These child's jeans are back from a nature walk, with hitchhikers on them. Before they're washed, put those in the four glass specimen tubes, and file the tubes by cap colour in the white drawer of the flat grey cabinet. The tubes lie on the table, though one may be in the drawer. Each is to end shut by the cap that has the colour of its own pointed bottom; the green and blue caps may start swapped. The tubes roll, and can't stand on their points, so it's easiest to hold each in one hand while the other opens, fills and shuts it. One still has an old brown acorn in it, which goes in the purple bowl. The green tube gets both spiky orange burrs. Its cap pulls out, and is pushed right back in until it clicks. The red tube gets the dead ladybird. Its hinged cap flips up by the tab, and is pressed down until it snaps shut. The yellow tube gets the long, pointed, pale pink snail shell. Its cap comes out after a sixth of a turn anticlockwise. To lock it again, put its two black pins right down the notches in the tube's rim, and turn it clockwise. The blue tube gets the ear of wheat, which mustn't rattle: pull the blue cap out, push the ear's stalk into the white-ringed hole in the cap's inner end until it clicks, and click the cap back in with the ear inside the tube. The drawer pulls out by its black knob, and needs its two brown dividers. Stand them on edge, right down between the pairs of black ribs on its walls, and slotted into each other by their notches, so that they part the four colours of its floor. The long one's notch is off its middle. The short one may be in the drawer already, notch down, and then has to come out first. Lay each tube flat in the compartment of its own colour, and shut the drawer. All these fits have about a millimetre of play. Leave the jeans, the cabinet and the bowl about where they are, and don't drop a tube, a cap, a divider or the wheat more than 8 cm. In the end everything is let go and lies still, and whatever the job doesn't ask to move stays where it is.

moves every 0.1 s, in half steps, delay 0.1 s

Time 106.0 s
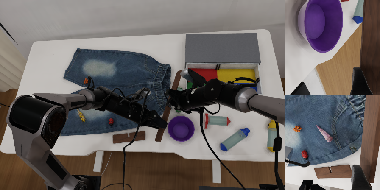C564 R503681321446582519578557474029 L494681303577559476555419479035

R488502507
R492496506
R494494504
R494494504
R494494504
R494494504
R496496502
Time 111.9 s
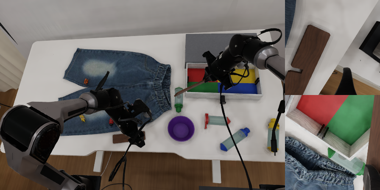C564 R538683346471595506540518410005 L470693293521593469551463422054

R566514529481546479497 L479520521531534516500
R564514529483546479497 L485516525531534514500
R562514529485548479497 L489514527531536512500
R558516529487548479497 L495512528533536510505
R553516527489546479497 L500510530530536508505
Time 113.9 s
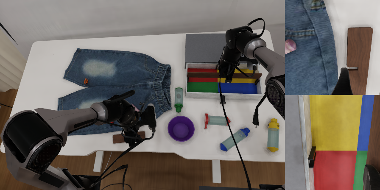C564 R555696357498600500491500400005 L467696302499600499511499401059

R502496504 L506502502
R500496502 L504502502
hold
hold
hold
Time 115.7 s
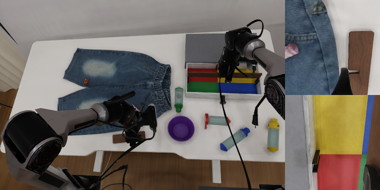C564 R556698358499600502491502400005 L468696302500600501511501401059

R502510492
R502508494
R500508494
R500508494
R500506494
R500502496
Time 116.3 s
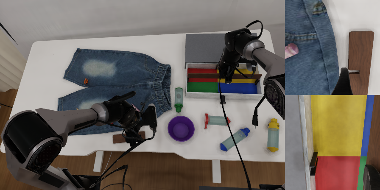C564 R556699357499600501491500400005 L468696302500600501511501401059

hold
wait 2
R500512500
R500524500
R500532500
R500534498
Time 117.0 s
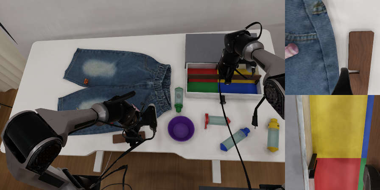C564 R556702357499600501491501400005 L468696302500600501511501401059

R500528498
R500518498
R500514500
R500516498
R500518498
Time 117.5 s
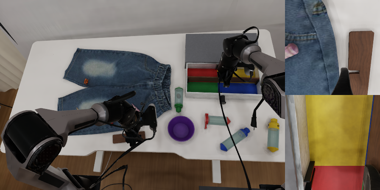C564 R556706357499600501491501400005 L468696302500600501511501401059

R500520498
R500516498
R500508498
R500504498
R502506496
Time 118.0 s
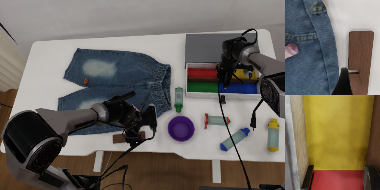C564 R556708357499600501491501400007 L468696302500600501511501401059

R502506496
R500504496
R502504496
R500504496
R500504496
R500504498
R500504498
R502504498
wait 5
R500502498500500500519
R500502498500500500519
R500500498500500500513
R498488508
R497484512
R497484512
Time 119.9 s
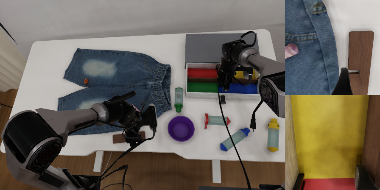C564 R556710355500600499491499400022 L468696302500600501511501401059

R499486510
R499442510
R498400506
R498414502
R502452496
R502488492
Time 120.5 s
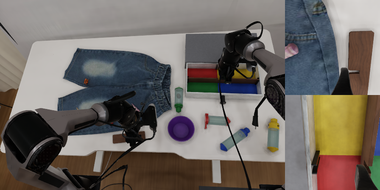C564 R556697358499600503491503400022 L468696302500600501511501401059

R501502490
R502502492
R502502492
R500502494
R500502496
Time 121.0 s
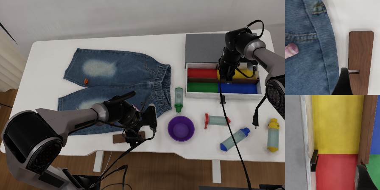C564 R556697357499600502491502400022 L468696302500600501511501401059

hold
hold
hold
L500530500
L500552500
L502564502
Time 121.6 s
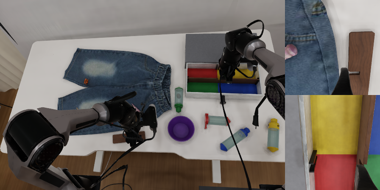C564 R556697357499600501491501400022 L468700302499600500511500401059

L502552504
L502542506
L502534504
L500530504
L498524504
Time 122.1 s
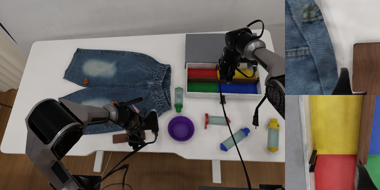C564 R556697357499600501491501400022 L468710302499600500510500401059

L498520504
L498518504
L498518504
L498518504
L498516504
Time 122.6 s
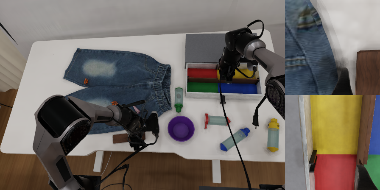C564 R556697357499600501491501400022 L468714302499600500510500400059

L498510504
L498504504
L496502502
L496502502
L498502504
L496502504
L498502502
L498502502
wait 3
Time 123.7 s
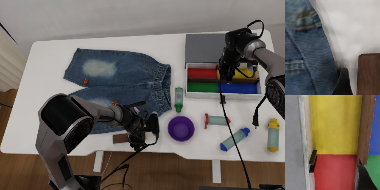C564 R556697357499600501491501400022 L468714302500600500510501401059

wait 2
L498502502500500500460
L498502502500500500460
L498502498500500500460
L498502494498500500466
L498502494498502502466
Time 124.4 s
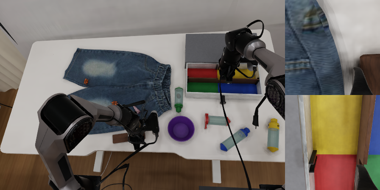C564 R556697357499600501491501400022 L468714303500600502511501401035

L498502494498500502466
L498502496
L498502496
L498500496
L498500496
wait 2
R479464489502486506500 L500454498
R459428480507470510500 L500408498
R444410469509458516500 L510392501496492496490
R438406461511452517500 L522398509493482490490
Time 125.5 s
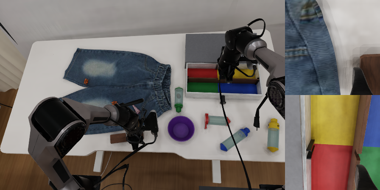C564 R550688354493600504506505400022 L467704301498600499513499401035

R440420455511452517500 L543432518491470484490
R443430453511452517500 L551456521487462483490
R462454466509466512500 L541474520491470484490
R462458468511466511500 L545480522489468485490
R458456462513462513500 L549482523485464483490
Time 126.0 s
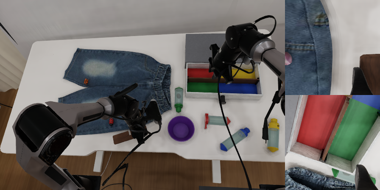C564 R541677346482598505532511406022 L474699303507599490531489406035

R452450454517456515500 L562478529483458479490
R446448455519454519500 L566476533481456477490
R448452455523454519500 L570472534481456475490
R449458453523454519500 L572470536481458475490
R453462452525454519500 L572466540481458473490
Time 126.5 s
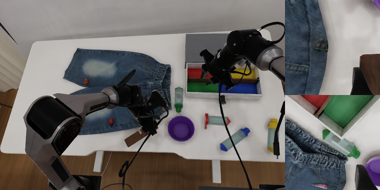C564 R532669336469595507555524420022 L485698307521596481552473419035

R453464452527454517500 L574464544480460471490
R457470450529456517500 L573458548480460469490
R459472450531456516500 L575454550480460469490
R463480450533458516500 L573450554480462467490
R465484450535458516500 L573446558480462467490
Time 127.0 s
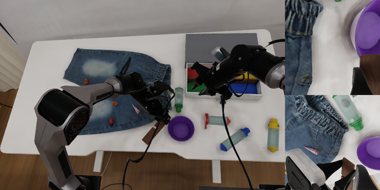C564 R523664325456589509572542445022 L498694314542587475565452441035

R473492449537460514500 L571442564482464465490
R477500449539462512500 L570438566482464463490
R482522461536468506500 L564436567484468463490
R483536475532476502500 L555438561486472467490
R487540485528484501500 L545440556490478470490
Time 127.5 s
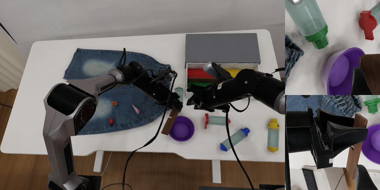C564 R518668314446583514579555475022 L510688324563574476565433465035

R492526494522490501500 L530450540495486478490
R498510502514496499500 L524452537497488480490
R500500508508500500500 L522454535499488480490
R502498506 L522454537499488480490
R502498506 L520454535499490482490
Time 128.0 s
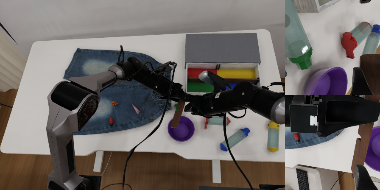C564 R517671312445582518580557482022 L514684330573565478561424476035

R502498506 L518456533501492484490
R502500504 L516456529501494486490
L516456529501494486490
L514456529501494484490
L511460527503494486490
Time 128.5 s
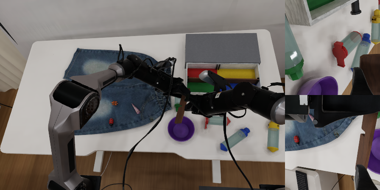C564 R517671313446582519580557483022 L516682332576562479558421479035

L509464522503494488490
L507466520505496490490
L507466518506498492490
L505468516508500492490
L505468516508500492490
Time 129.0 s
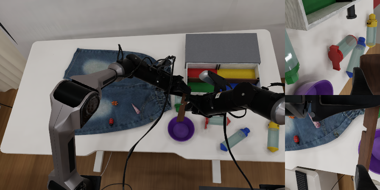C564 R517671313446582519580557483022 L517681334578560480557420481035

L505472514506500494490
L503476510504500496490
L502482504
L500490502
hold
